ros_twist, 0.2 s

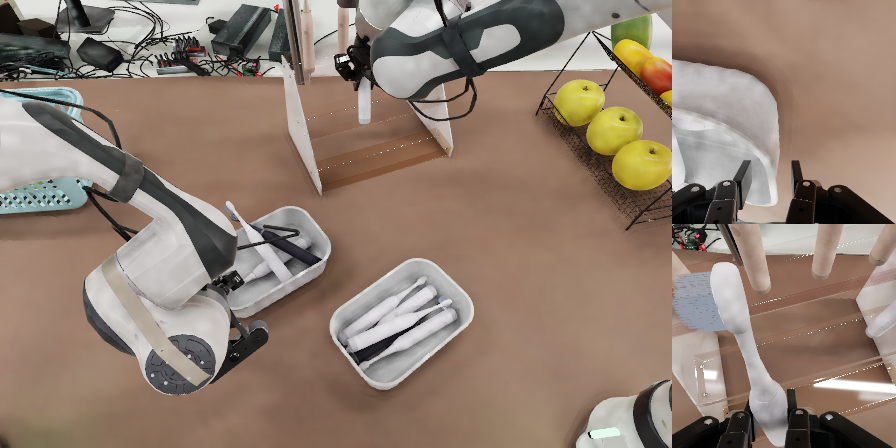R 628 -143 241, 43 9 -90, 12 -99 -4, 24. L 268 151 61, 65 17 -74, -52 81 -26, 39. Camera -111 -69 769, 59 -1 -80, -2 -100 0

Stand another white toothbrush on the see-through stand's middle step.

right_twist: {linear: {x: 0.078, y: -0.056, z: -0.011}, angular: {x: 0.00, y: -0.24, z: 0.02}}
right_gripper: {position: 0.000}
left_twist: {linear: {x: -0.003, y: 0.005, z: 0.035}, angular: {x: 0.00, y: -0.01, z: 0.00}}
left_gripper: {position: 0.039}
